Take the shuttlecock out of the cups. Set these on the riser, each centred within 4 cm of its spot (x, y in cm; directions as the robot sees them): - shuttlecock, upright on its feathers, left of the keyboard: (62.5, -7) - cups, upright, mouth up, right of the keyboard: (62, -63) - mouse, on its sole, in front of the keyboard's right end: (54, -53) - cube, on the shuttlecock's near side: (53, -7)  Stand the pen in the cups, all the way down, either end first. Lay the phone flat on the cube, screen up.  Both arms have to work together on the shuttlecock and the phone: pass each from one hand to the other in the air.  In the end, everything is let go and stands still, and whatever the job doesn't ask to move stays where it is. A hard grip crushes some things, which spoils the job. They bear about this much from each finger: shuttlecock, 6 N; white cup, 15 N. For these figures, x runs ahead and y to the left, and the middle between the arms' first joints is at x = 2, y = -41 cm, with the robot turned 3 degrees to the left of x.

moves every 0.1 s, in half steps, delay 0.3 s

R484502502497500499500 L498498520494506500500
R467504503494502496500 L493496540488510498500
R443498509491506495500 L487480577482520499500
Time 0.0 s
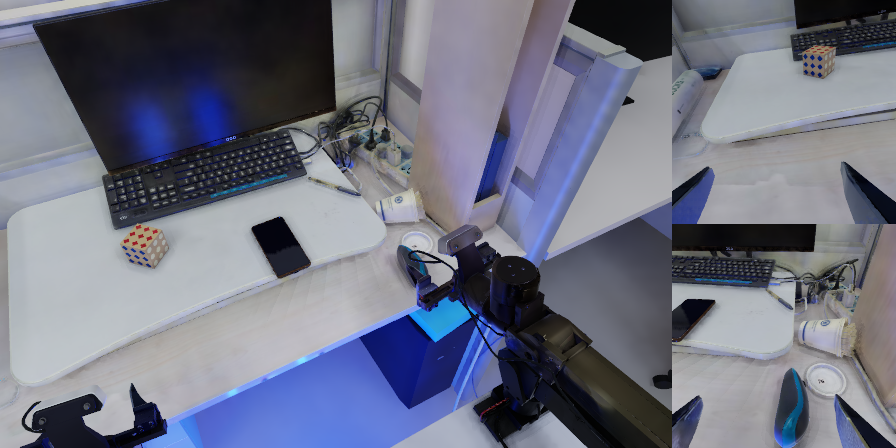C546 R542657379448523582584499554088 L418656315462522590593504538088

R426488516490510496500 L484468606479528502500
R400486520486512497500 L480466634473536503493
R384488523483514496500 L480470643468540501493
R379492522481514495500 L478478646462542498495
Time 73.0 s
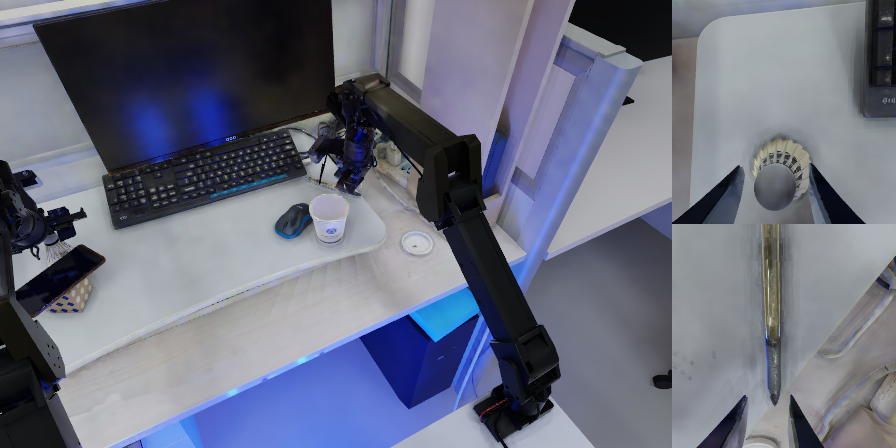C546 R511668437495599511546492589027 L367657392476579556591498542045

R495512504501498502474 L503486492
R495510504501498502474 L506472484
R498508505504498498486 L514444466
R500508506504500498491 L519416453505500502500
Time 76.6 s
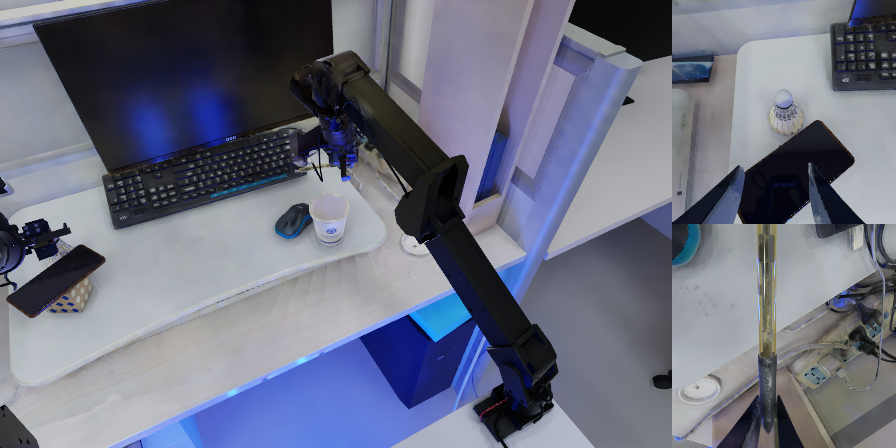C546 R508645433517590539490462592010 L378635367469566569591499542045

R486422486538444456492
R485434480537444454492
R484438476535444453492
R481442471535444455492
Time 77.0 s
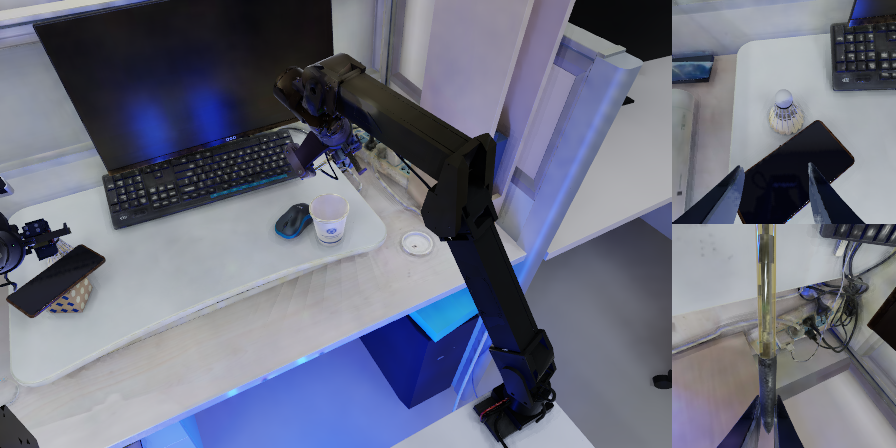C546 R507635429523578559452457576010 L378635367469566569591499542045

R480448467537444454492
R477454462537444454492
R477458460537446454492
R477470460534450457492
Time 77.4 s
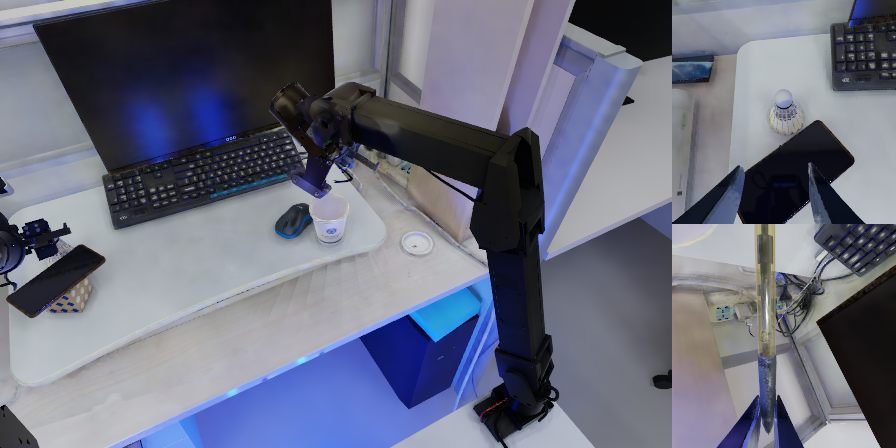C546 R504627424517559579417464544010 L378635367469566569591499542045

R477482462533452460492
R485520474525468472492
R489550485515482485492
R495562493507492495492
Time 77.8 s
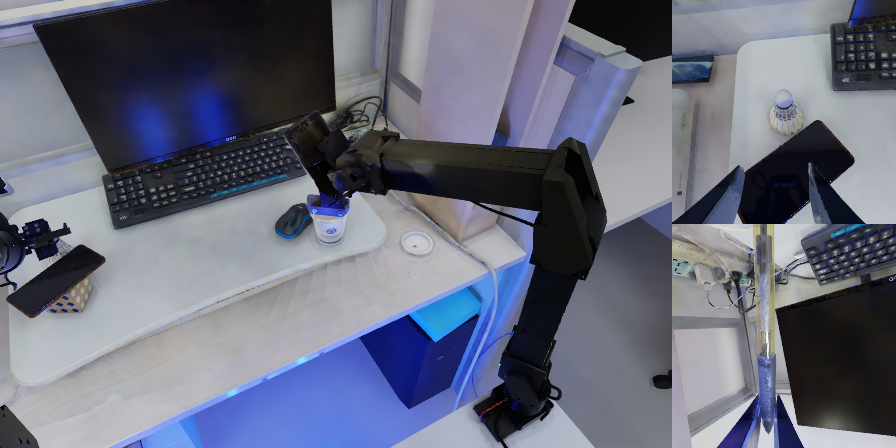C546 R499623414496539592401488501010 L378635367469566569591499542045

R495556498
R496546500
R496542500
R497528499
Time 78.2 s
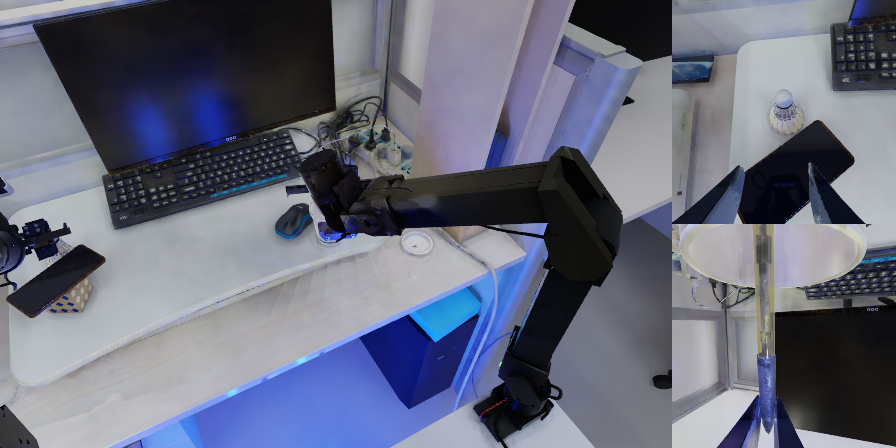C546 R498634411489533594401499489010 L378635367469566569591499542045

R497518499
R498504501
hold
R498494501
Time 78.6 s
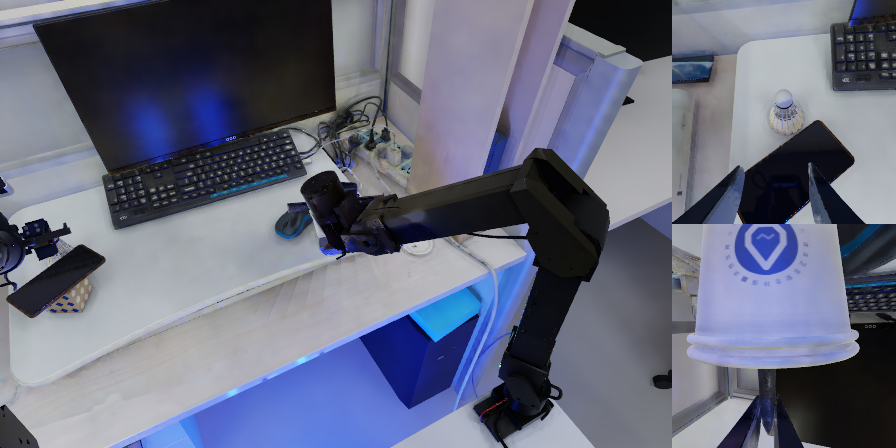C546 R498642411489532594401499488010 L378635367469566569591499542045

R498496501
R497496499
R498496501
R498496501
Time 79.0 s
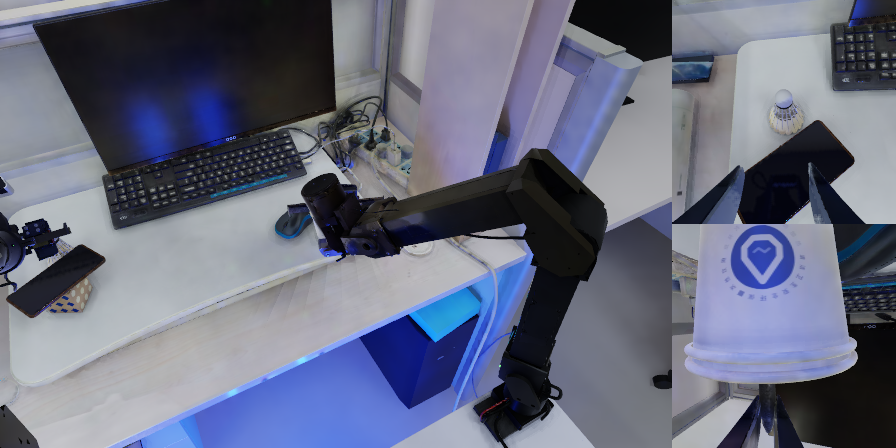C546 R498643411488532594401498488010 L378635367469566569591499542045

R498496501
R498496501
R498494501
R499496498
hold
R500496500
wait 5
R500498500502500499540
R500498500502500499540
R500498500500500500540
R500500500500500500529
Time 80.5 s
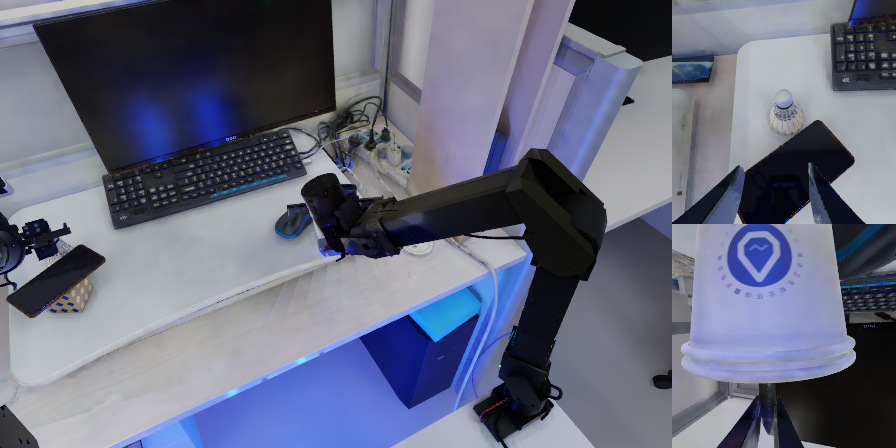C546 R498643411488532594401498488014 L378635367469566569591499542045

R500500500500500500516
R502500499500500500507
hold
hold
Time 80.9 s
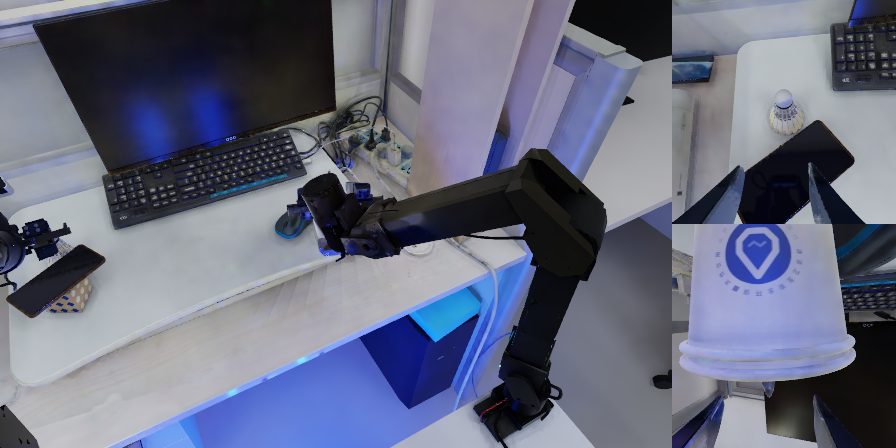C546 R498642411488531594401498488062 L378635367469566569591499542045

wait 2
R501506487490496498506
R503514475482492494506
R504532457466484491520
R504544446453478487517
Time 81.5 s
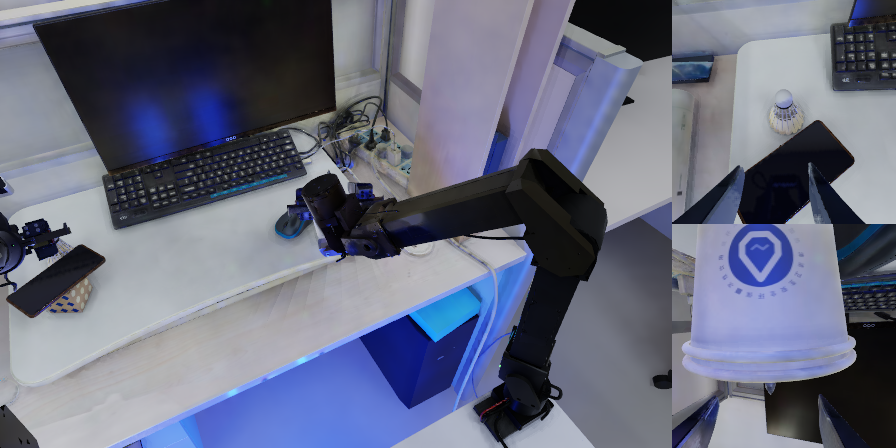C546 R498643410488532594401499487067 L378635367469566569591499542045

R499564466453478487510
R496582491458482487500
R494576516473488492500
R490560524484492494500
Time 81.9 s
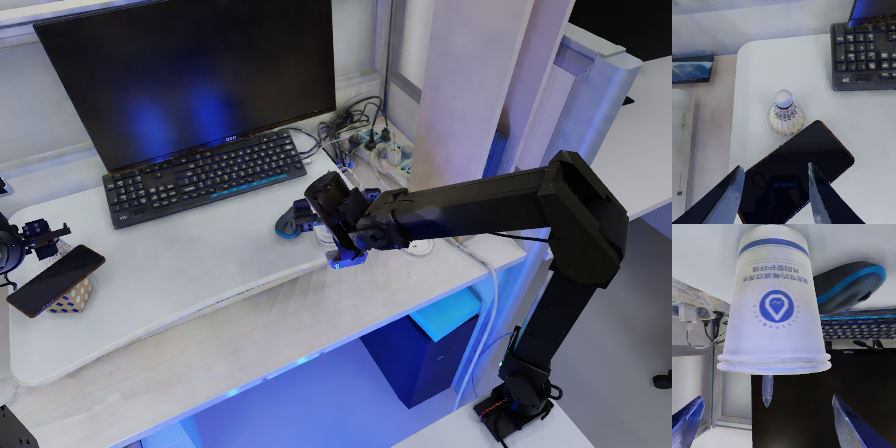C546 R498648403480551584403501477086 L378635367469566569591499542045

R488534524493496499500
R488520522
R492508512500500500495
R495504504500500500495
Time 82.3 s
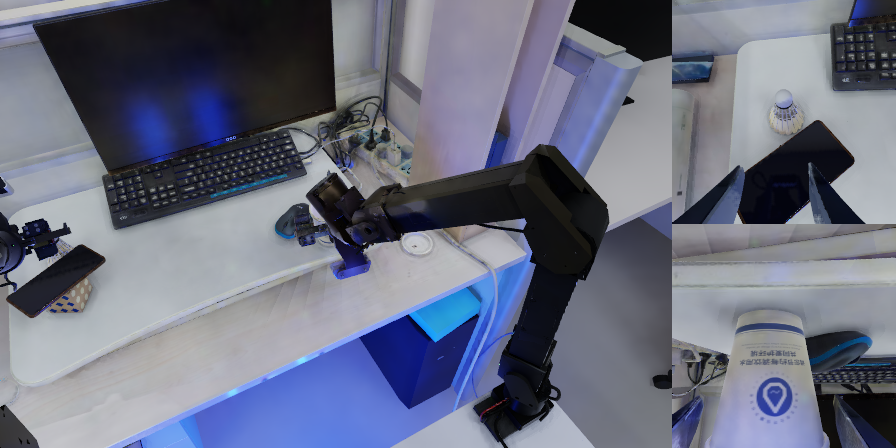C546 R498659405478565573404501471087 L378635367469566569591499542045

R499502503500500500492
R499502503500500500492
R498502501500500500492
R500504500499500498492
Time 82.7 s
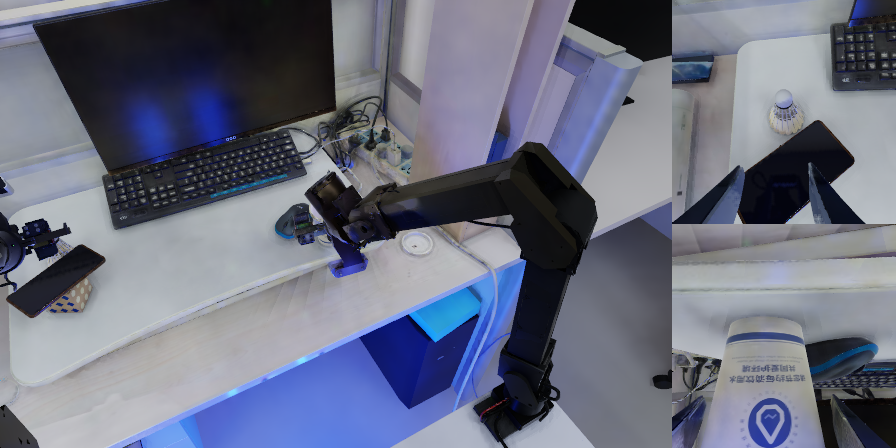C546 R497662407478565572405500470082 L378635367469566569591499542045

R500504500499500498492
R500504500499500498492
R500504500499500498492
R500504500499500498492
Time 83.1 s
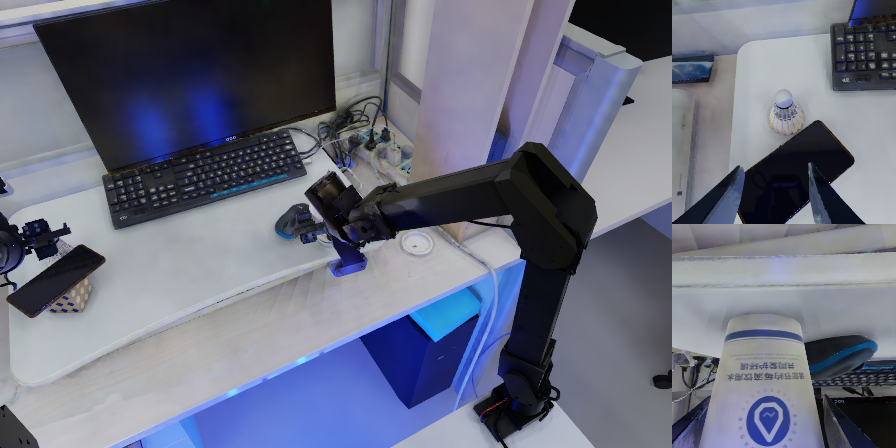C546 R496661407477565573405500470073 L378635367469566569591499542045

R500504500499500498495
R500504500499500498506
R502504499
R502504499
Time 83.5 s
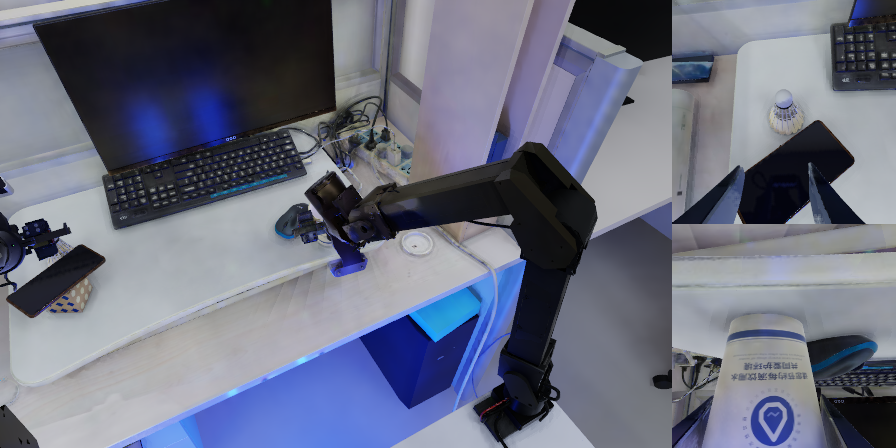C546 R496661407477565573405500470069 L378635367469566569591499542045

R502504499
R502504499
R502504499
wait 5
R501484502
R498464505
R497442534500496500500
R494422563502494504500
R498444598502488504500
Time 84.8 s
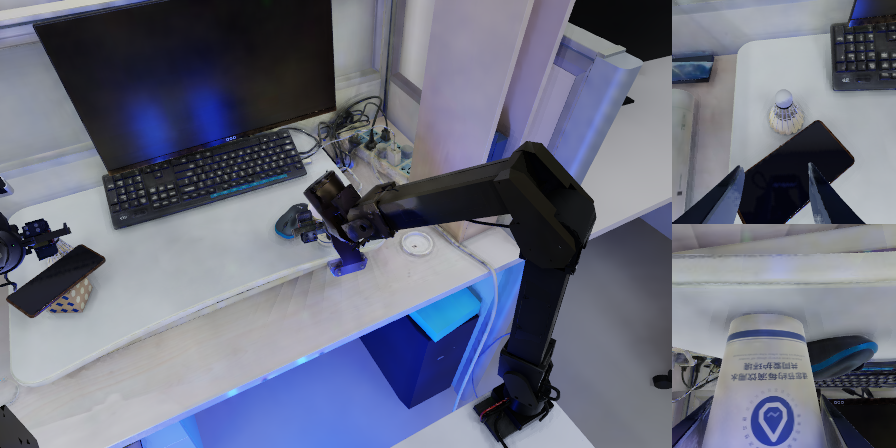C546 R496661407478566572405501470069 L378635367469566569591499542045

R498476616501482502500
R500494613501480502500
R494486604503480503500
R488484585504482505500
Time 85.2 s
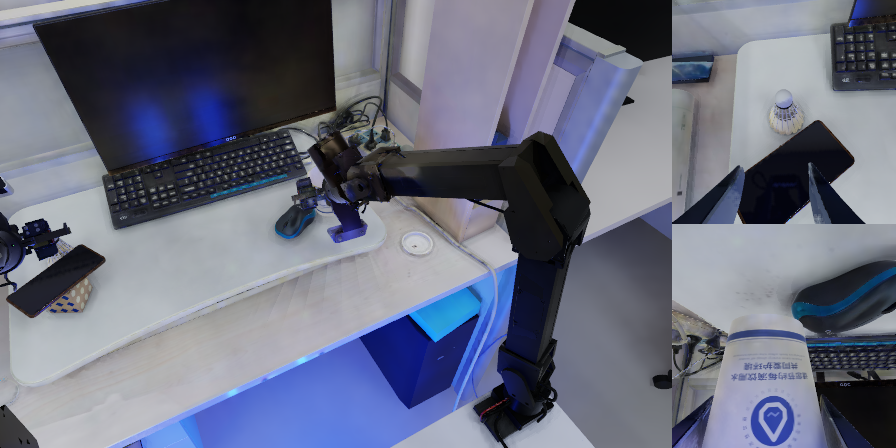C546 R496652421475566571406501466069 L378635367469566569591499542045

R488490570504486505500
R490508548502490504500
R491518534503492503500
R490522524504496505500
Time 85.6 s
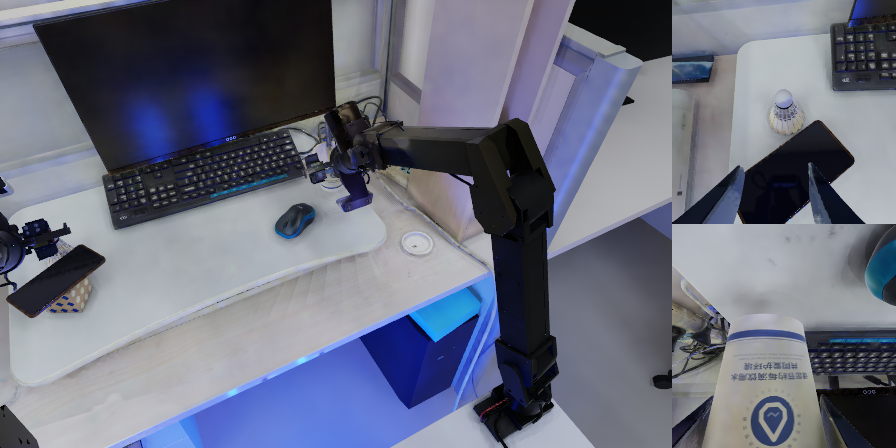C546 R497653440469567567409500458069 L378635367469566569591499542045

R488522518507498506500
R488514512505498507500
R491510510504498505500
R495508504
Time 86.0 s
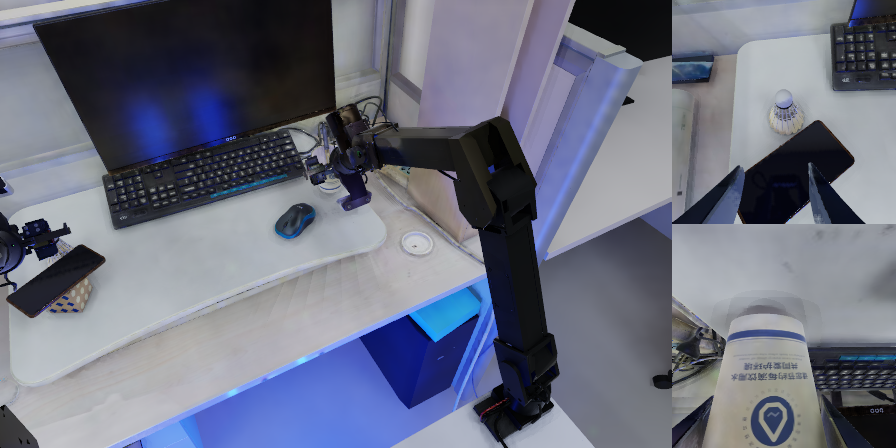C546 R496660445466568565411500454069 L378635367469566569591499542045

R498506501
R499506498
R501506497
R500506496
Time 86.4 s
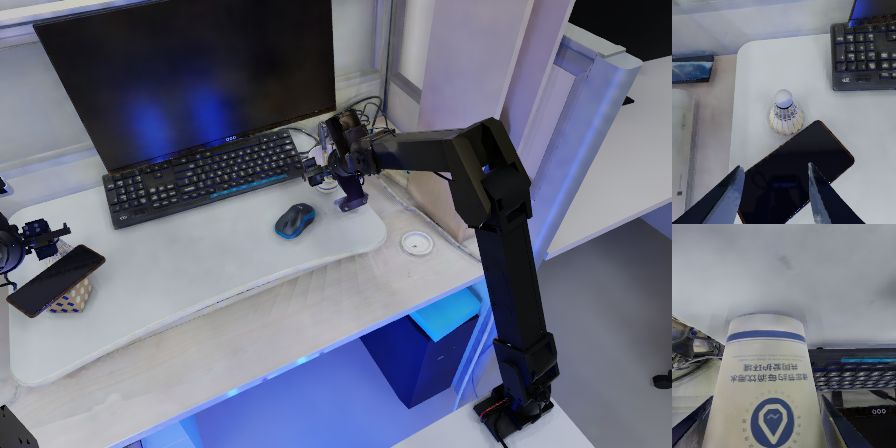C546 R494661447465565567411500454069 L378635367469566569591499542045

R500506496
R500506496
R500506496
R500506496498500501520
R501506497498500501520
R500500500500500500513
R496484506
R496482506
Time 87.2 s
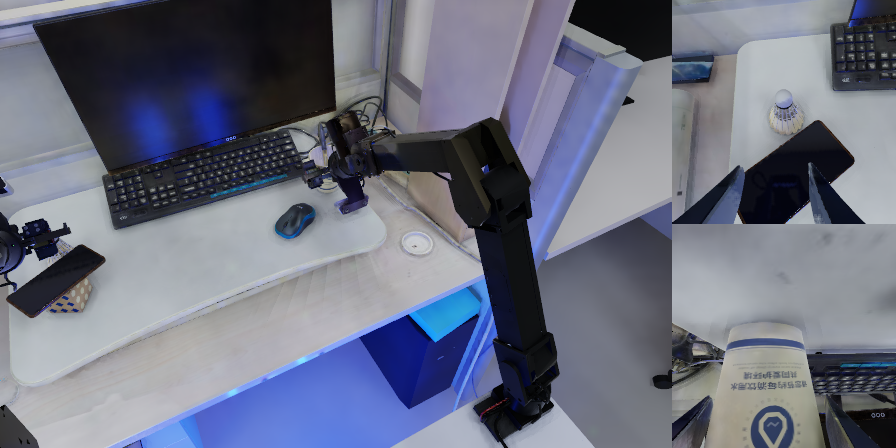C546 R495663447465567566411500453080 L378635367469566569591499542045

R496482506
R496482506504500505500
R500470496504500505500
R508460484504502505500
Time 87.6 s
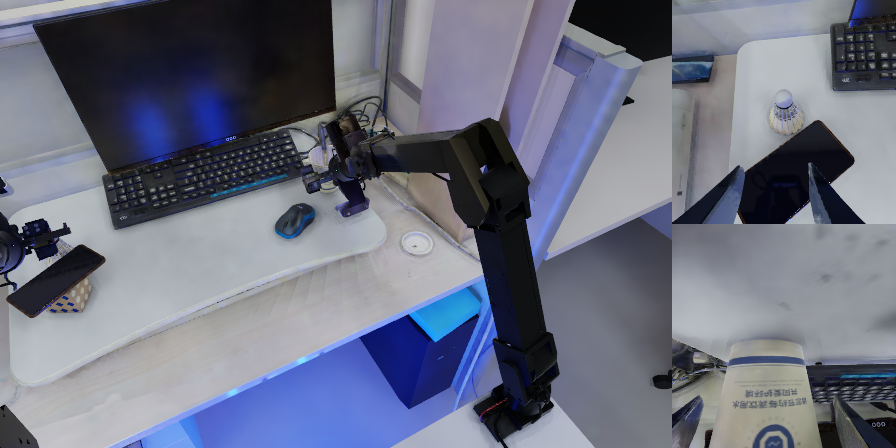C546 R495665446465568565412500453087 L378635367469566569591499542045

R518438464506502504500
R523422451507502506500
R530416442506502504500
R531418435506502504500
R528428438505502502500
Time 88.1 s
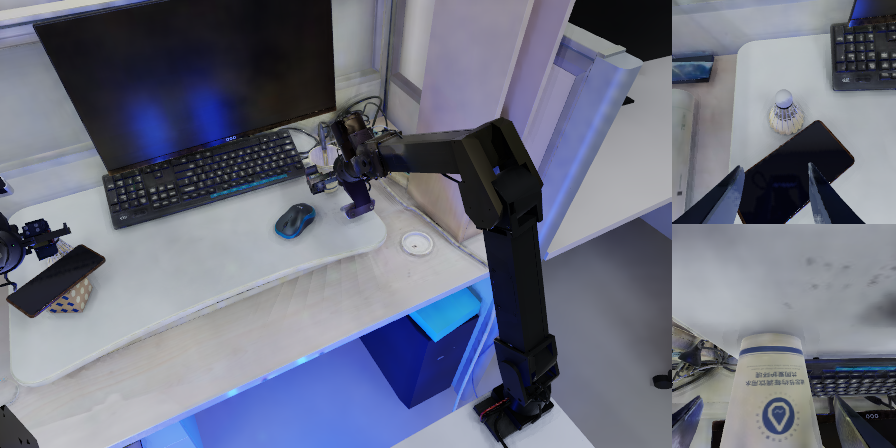C546 R498660441466568565412499453087 L378635367469566569591499542045

R525434446505502502500
R521446457
R518454464503504503500
R514464477504504505500
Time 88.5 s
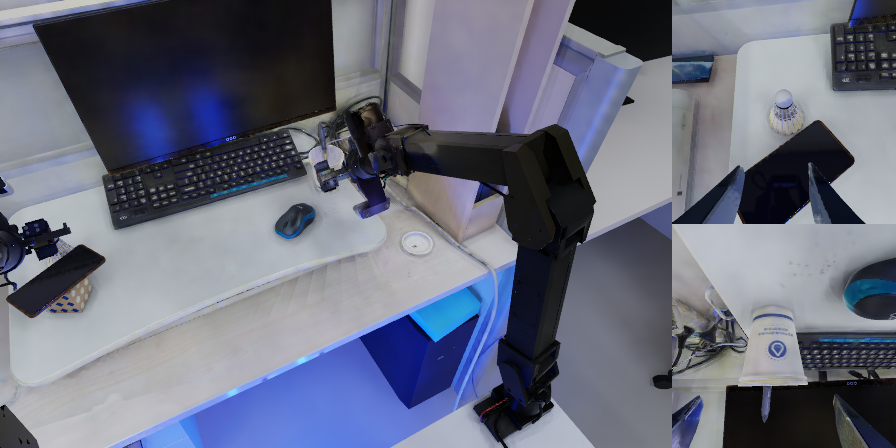C546 R504648429465567565412500453087 L378635367469566569591499542045

R509468485504502505500
R505476496504502505500
R500480500
R498482501503502503500
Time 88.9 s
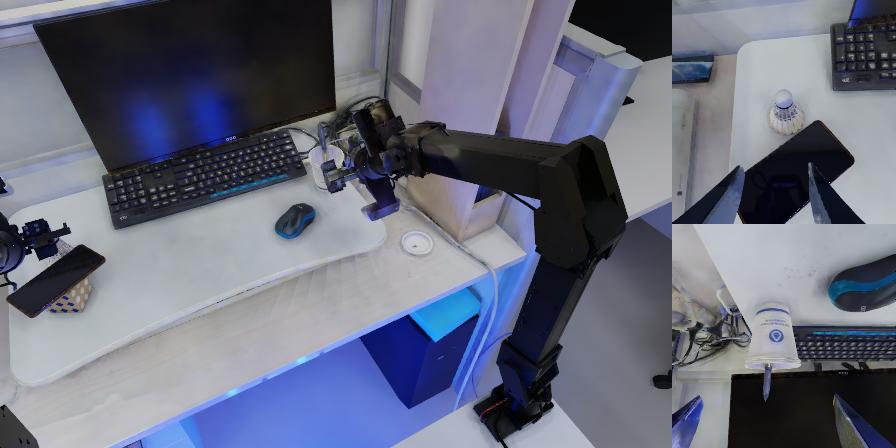C546 R507643422465567565412500453087 L378635367469566569591499542045

R499482503505502502500
R499480503506502504500
R498478505506502504500
R498478505506502504500
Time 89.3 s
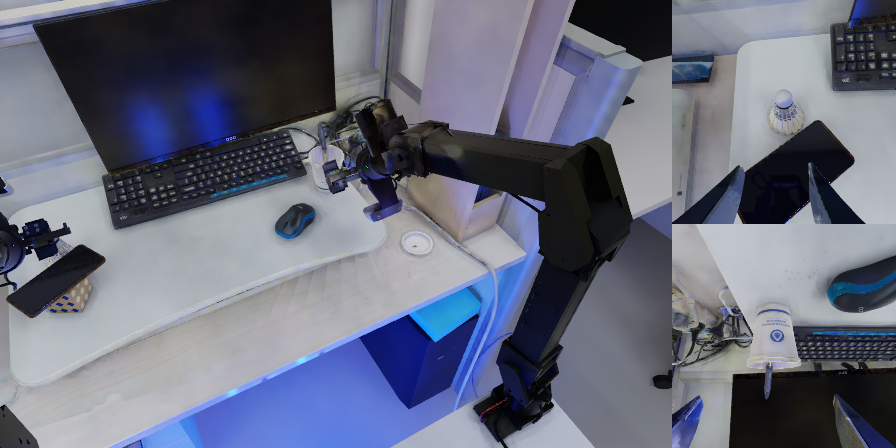C546 R508643421465568565412500453087 L378635367469566569591499542045

R498478505506502504500
R498478505506502504500
R498478505506502504500
R498478505506502504500
R498480505506502504500
R498486505
R499492503
R499494503
